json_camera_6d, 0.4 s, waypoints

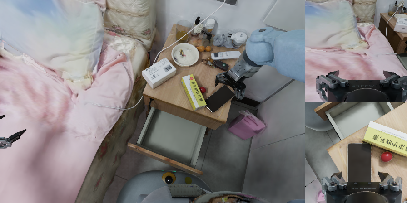R 300 -34 826, -7 42 90, -62 -73 29, 87. L -487 74 693, 42 -41 81, 86 46 -21, 104. Camera 807, 0 -38 -93
{"right": {"position": [0.300, -0.034, 0.826], "rotation": [-0.781, 0.541, -0.313, -0.621, -0.726, 0.294], "gripper": 0.087}, "left": {"position": [-0.487, 0.074, 0.693], "rotation": [0.284, -0.786, -0.549, 0.863, 0.459, -0.211], "gripper": 0.104}}

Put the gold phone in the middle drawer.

{"right": {"position": [0.300, -0.013, 0.874], "rotation": [-0.782, 0.540, -0.312, -0.619, -0.727, 0.295], "gripper": 0.088}, "left": {"position": [-0.487, 0.074, 0.693], "rotation": [0.284, -0.786, -0.549, 0.863, 0.459, -0.211], "gripper": 0.104}}
